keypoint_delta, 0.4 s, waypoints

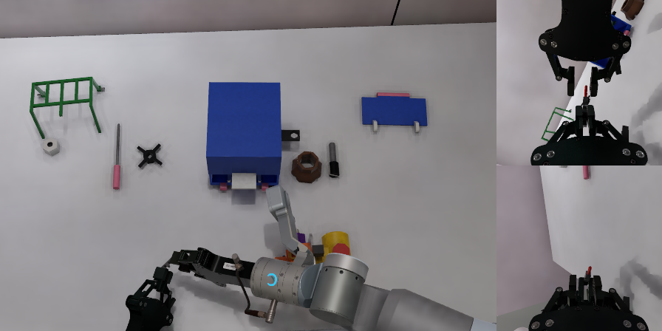R -99 948 312, -86 41 30, 40 91 -11, 20. L -130 963 293, 30 -4 95, 44 89 -10, 6. Camera 1039, 0 89 45, 100 0 0

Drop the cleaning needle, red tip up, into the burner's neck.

R481519507499495500492488499 L500500500497495501502505499
